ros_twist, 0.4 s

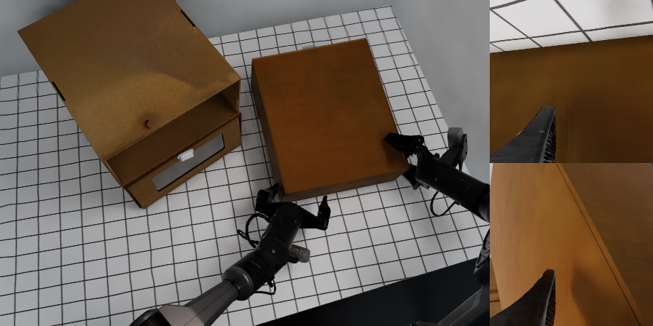R 393 -397 87, 79 44 -42, -28 -35 -89, 100. L 347 -168 62, 63 -51 -58, 52 84 -17, 100. Camera 85 11 968, 37 -8 -92, -22 -98 0

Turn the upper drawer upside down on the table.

right_twist: {linear: {x: 0.003, y: -0.088, z: 0.017}, angular: {x: -0.13, y: -0.03, z: -0.12}}
right_gripper: {position: 0.100}
left_twist: {linear: {x: 0.031, y: 0.067, z: -0.005}, angular: {x: 0.08, y: -0.05, z: 0.10}}
left_gripper: {position: 0.100}
